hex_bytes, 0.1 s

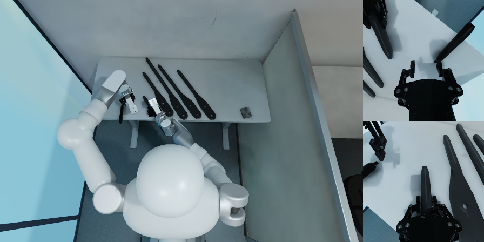R -174 1187 573, -46 50 73, 84 0 54, 26. L -304 1110 574, -5 100 7, -85 0 -53, 46. Camera 1202, 2 93 38, 100 -2 0

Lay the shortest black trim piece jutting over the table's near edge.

8078037FA800800800687800800800800800800582
